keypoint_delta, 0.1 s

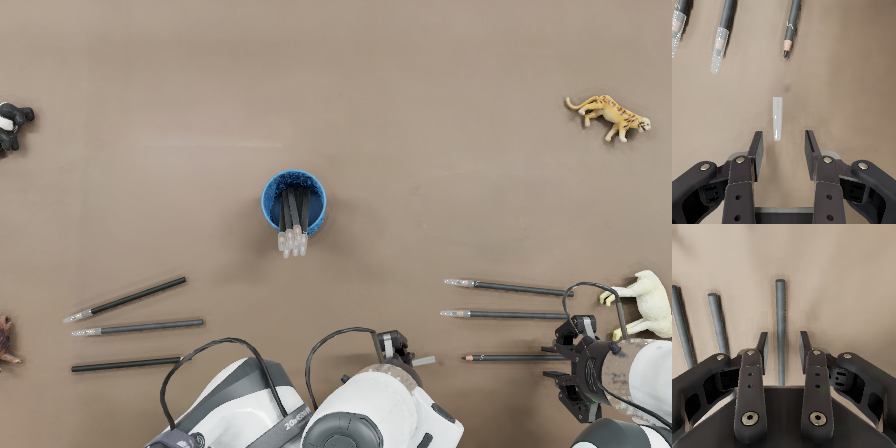R 313 852 -91, -18 98 0, 0 0 -100, 31. L 111 850 -105, 29 95 8, 21 1 -98, 40. Camera 883, 1 99 12, 100 -1 0

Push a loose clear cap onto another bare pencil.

R498515503502499505502499496 L514516511502499492501501501
